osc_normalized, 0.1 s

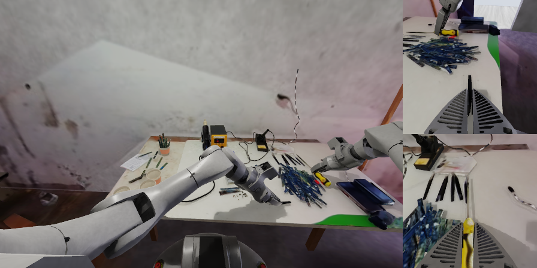R 426 -544 33, 56 6 -83, 4 -100 -5, 23. L 233 -276 30, 13 -70 -70, -98 -17 -1, 7. Base. Camera -244 23 583, 89 2 -45, 2 -100 -1

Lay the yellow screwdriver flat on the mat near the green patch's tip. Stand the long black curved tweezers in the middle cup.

[-0.012, 0.006, 0.089, -0.004, -0.002, 0.030, 0.80, -0.002, 0.104, 0.081, 0.015, 0.009, 0.012, 1.00, 0.000, 0.000, 0.000]
